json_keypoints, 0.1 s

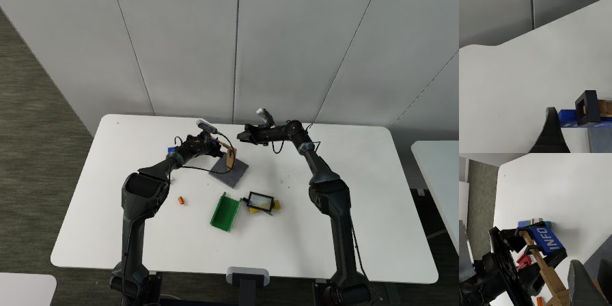R 539 4 167, 21 82 -53, 12 -56 -82, 16. L 536 120 115, 63 -34 -70, -48 -88 -1, 55. Camera -80 48 1042, 53 0 -85, 4 -100 3
{"right": {"points": [514.7, -95.0, 230.1, 537.3, 13.8, 181.6, 541.6, -6.1, 152.1]}, "left": {"points": [460.2, 160.6, 198.3, 518.0, 86.8, 114.5, 554.2, 152.7, 115.1]}}

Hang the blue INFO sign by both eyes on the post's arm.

{"right": {"points": [514.7, -95.0, 230.2, 537.2, 13.8, 181.5, 541.5, -6.0, 152.3]}, "left": {"points": [459.9, 159.3, 198.1, 526.9, 102.9, 114.2, 543.8, 133.2, 114.5]}}
